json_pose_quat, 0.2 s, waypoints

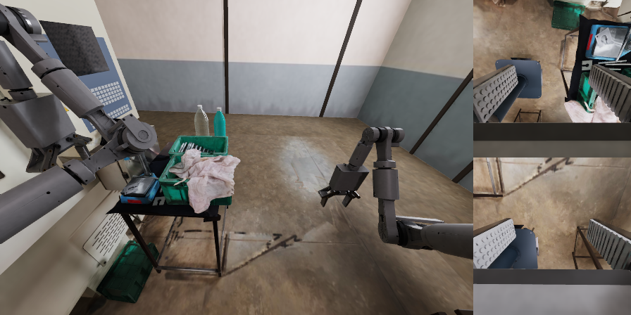R 496 -415 89, -1 -1 -100, 1 -100 1, 81. L 398 434 333, -1 0 -100, 100 4 -1, 81. Base. Camera 57 1 629, 82 -1 -57, 0 -100 2
{"right": {"position": [0.496, -0.415, 0.089], "rotation": [0.003, 1.000, 0.005, -0.007], "gripper": 0.081}, "left": {"position": [0.398, 0.434, 0.333], "rotation": [0.002, -0.693, -0.721, 0.005], "gripper": 0.081}, "base": [0.000, 0.000, 0.000]}

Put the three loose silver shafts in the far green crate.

{"left": {"position": [0.398, 0.434, 0.334], "rotation": [0.001, -0.693, -0.720, 0.004]}, "base": [0.007, -0.007, 0.000]}
